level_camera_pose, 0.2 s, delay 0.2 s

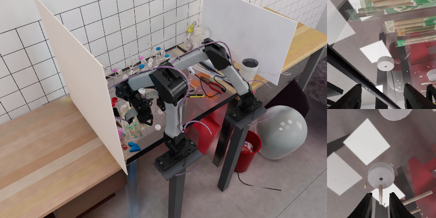R 1 1036 992, -2 100 0, 4 0 100, 17. L -66 993 871, 34 94 6, -22 1 98, 44. Camera 1072, 0 73 69, 100 0 0
R500759498498600500504500600017 L484748468534594506478501598044

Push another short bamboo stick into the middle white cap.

R500761498496600500505500600018
